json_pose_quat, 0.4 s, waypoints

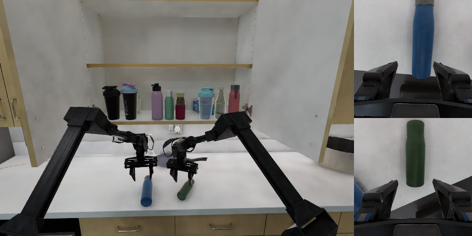R 523 -75 90, 21 -13 -97, -46 -89 2, 67. L 531 123 113, 18 -1 -98, 4 -100 2, 68. Camera -286 13 627, 96 -7 -25, -7 -100 0
{"right": {"position": [0.523, -0.075, 0.090], "rotation": [0.039, 0.965, -0.232, 0.116], "gripper": 0.067}, "left": {"position": [0.531, 0.123, 0.113], "rotation": [0.006, 0.996, 0.020, 0.091], "gripper": 0.068}}

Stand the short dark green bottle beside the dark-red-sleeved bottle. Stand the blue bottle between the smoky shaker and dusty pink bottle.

{"right": {"position": [0.527, -0.082, 0.101], "rotation": [0.036, 0.963, -0.239, 0.120], "gripper": 0.068}, "left": {"position": [0.530, 0.107, 0.112], "rotation": [0.003, 0.996, 0.018, 0.089]}}
